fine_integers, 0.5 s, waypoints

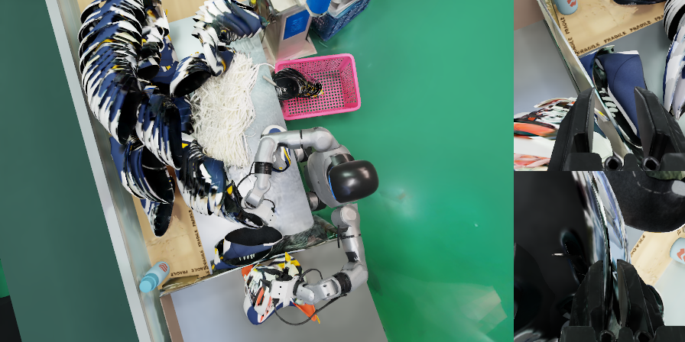R 361 55 131, 44 41 -80, 59 55 60, 10. L 331 247 279, 76 -38 -54, -44 -90 0, 30. Camera 263 -59 1322, -1 -4 -100, -96 28 0
36070,5497,13110,11044,25371,8451,1024,33137,24669,27917,25069,-5843,13753,2969

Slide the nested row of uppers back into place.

34324,4985,13537,10323,25338,9038,0,33140,24694,27907,25075,-5829,13755,2971
